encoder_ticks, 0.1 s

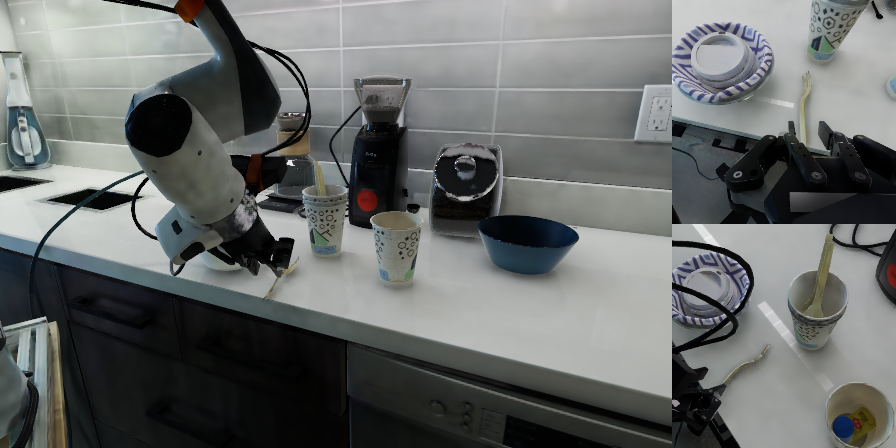R joints 5 -3 -6 -161 108 152 32, 404 38 49, 47 44 -77, 69 -72 1, 38. Camera 158 -575 357, 50 80 -34, 84 -54 -2
2106,2019,1976,218,3280,3780,2415,38

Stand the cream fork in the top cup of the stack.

2106,2094,1980,259,3328,3758,2366,38
